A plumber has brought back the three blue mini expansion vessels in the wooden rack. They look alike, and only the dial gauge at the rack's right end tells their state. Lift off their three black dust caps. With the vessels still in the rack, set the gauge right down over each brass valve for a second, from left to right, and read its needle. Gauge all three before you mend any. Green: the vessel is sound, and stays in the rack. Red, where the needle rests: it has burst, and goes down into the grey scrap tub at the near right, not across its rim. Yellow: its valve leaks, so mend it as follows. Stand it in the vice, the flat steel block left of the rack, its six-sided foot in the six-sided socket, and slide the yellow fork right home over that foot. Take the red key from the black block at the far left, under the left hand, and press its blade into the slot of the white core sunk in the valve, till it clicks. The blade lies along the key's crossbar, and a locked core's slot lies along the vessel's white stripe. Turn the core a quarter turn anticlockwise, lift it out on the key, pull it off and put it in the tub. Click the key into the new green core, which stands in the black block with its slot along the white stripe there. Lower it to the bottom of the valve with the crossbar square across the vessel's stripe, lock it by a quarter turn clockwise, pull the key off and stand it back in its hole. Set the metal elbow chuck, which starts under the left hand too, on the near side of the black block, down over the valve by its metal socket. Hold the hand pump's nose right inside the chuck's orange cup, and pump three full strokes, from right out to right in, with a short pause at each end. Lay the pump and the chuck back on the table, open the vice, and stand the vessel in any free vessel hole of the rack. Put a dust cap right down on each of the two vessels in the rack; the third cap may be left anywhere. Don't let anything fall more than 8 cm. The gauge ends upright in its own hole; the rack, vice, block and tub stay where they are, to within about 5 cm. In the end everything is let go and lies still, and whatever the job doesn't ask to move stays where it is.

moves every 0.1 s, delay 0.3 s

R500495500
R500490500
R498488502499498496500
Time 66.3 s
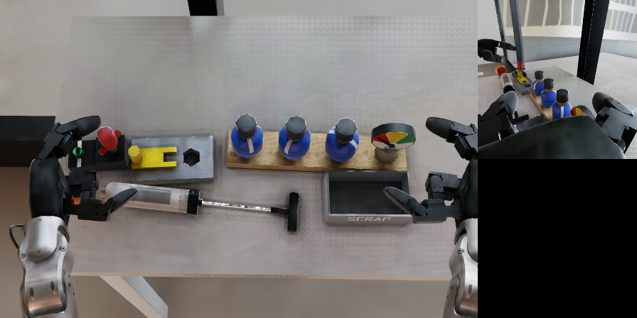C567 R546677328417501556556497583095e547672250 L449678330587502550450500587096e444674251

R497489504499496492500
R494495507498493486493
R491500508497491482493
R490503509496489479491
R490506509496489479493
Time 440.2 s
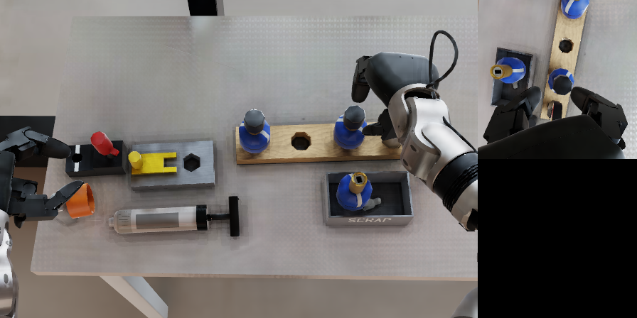C567 R535685347470595495482499598039e559639287 L438670322580549536458501591037e427663249

R508481479504513522500
R507482479504513522500
R508479480505513522500
R507479480505513522500
R507479480505513522500
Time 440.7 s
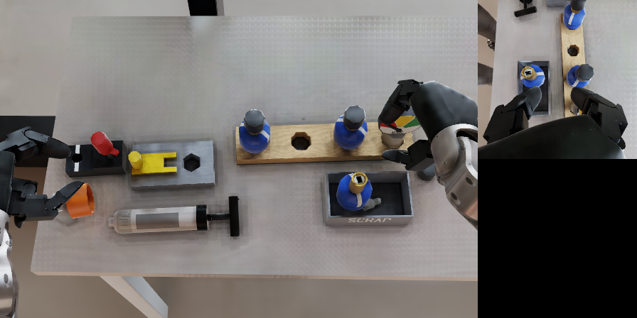C567 R542681336445584506504496600039e570637274 L438670322580549536458501591037e427663249

R507479481505513522500
R504483490505508515500
R502484492505507513500
R504487490504507512500
R507489487503508512500
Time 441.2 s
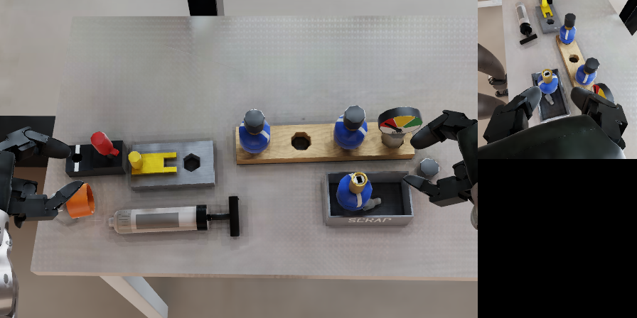C567 R547676325427565522526496596039e575632261 L438670322580549536458501591037e427663249

R503489493503505510500e501494489
R502490495503504508500e501496491
R502491496503504507500
R502491495503504507500
R503492495502504506500
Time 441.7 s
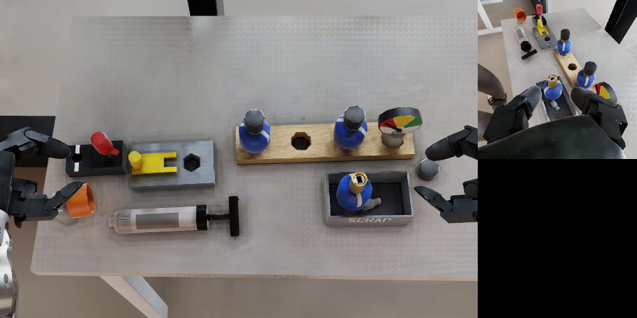C567 R550673320421553532537498593039e576628256 L438670322580549536458501591037e427663249

R504493495501504506500
R504494495501504506500
R503495496501503505500
R501497498501501503500
R500498499
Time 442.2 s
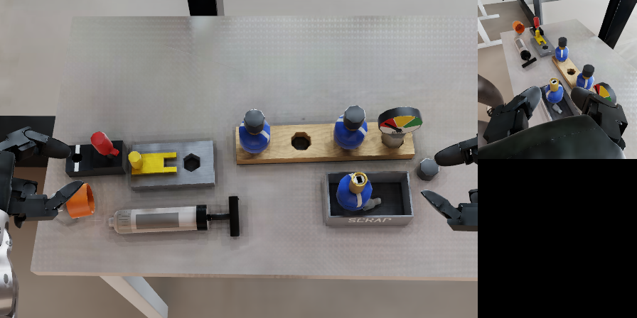C567 R551671318419545538542499591039e576625254 L438670322580549536458501591037e427663249

hold
hold
hold
hold
hold
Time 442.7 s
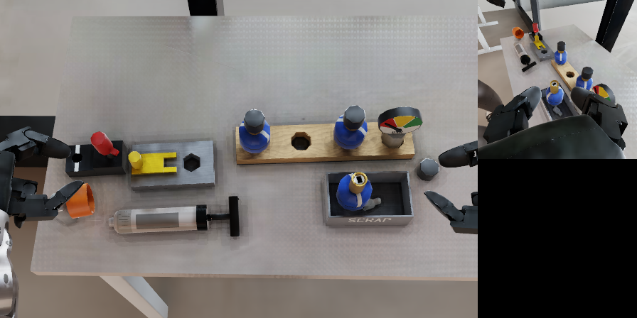C567 R552670317419542540544499590039e576624253 L438670322580549536458501591037e427663249

hold
hold
hold
hold
hold
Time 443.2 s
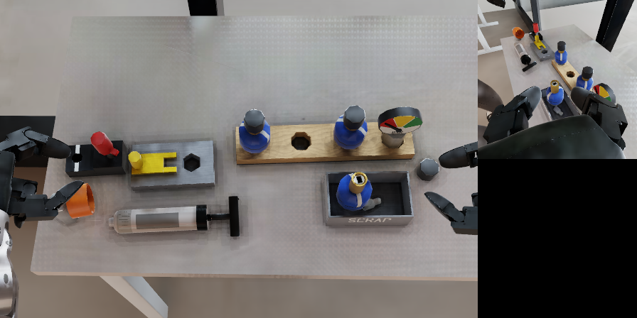C567 R552670317418542540544500590039e576624253 L438670322580549536458501591037e427663249

hold
hold
hold
hold
hold
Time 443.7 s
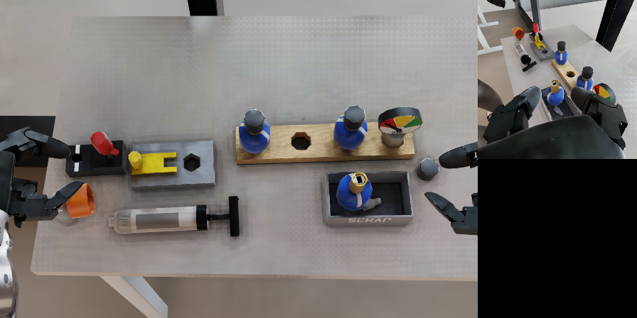C567 R552670317418542540544500590039e576624253 L438670322580549536458501591037e427663249

hold
hold
hold
hold
hold
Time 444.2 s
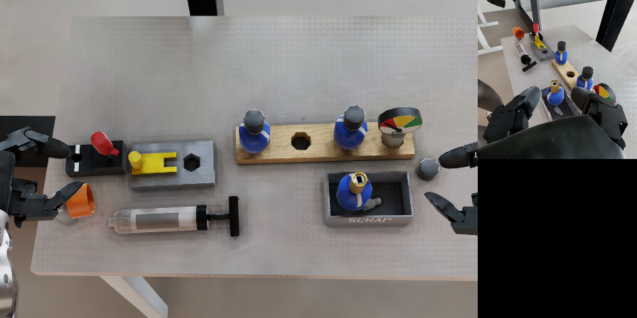C567 R552670317418542540544500590039e576624253 L438670322580549536458501591037e427663249

done
